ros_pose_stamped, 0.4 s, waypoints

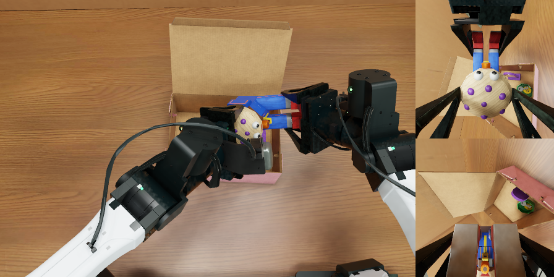R 323 -125 237, 56 53 -64, -69 -14 -71, 65. L 279 -25 261, 63 -60 -50, -69 -13 -71, 77. Camera 23 42 902, 35 -1 -94, -3 -100 0
right_pose: {position: {x: 0.3233, y: -0.1251, z: 0.2369}, orientation: {x: -0.748, y: 0.509, z: -0.090, w: 0.416}}
right_gripper: {position: 0.0654}
left_pose: {position: {x: 0.2791, y: -0.0251, z: 0.2610}, orientation: {x: -0.563, y: 0.657, z: -0.499, w: 0.052}}
left_gripper: {position: 0.0768}

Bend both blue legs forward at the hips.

right_pose: {position: {x: 0.3182, y: -0.1230, z: 0.2363}, orientation: {x: -0.735, y: 0.555, z: -0.144, w: 0.363}}
right_gripper: {position: 0.0240}
left_pose: {position: {x: 0.2840, y: -0.0408, z: 0.2558}, orientation: {x: -0.617, y: 0.642, z: -0.440, w: 0.117}}
left_gripper: {position: 0.0362}
